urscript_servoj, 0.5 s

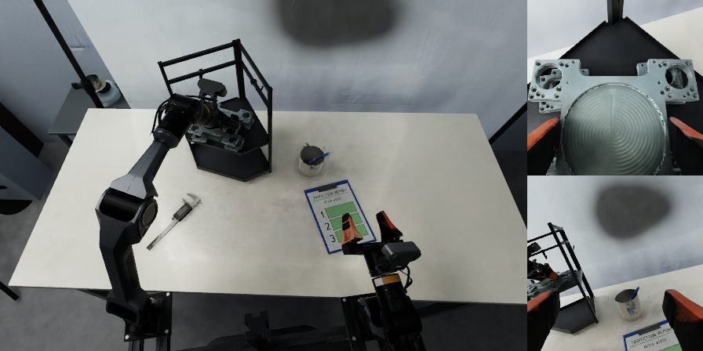R joints 5 2 0 -3 2 25, 186 -260 252, 98 19 6, 20 -91 -37, 100. L joints -24 116 -112 3 56 -1, 520 117 216, 54 -21 -81, -35 -94 1, 94. Camera -102 -38 920, 52 2 -86, 2 -100 -2
servoj([0.0904, 0.0351, -0.0072, -0.0587, 0.0306, 0.4280]) # right
rq_move(0) # right
servoj([-0.4117, 2.0278, -1.9570, 0.0496, 0.9817, -0.0250]) # left
rq_move(15) # left

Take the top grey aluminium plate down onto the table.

servoj([-0.4136, 2.0298, -2.0070, 0.0541, 1.0128, -0.0199]) # left
rq_move(45) # left
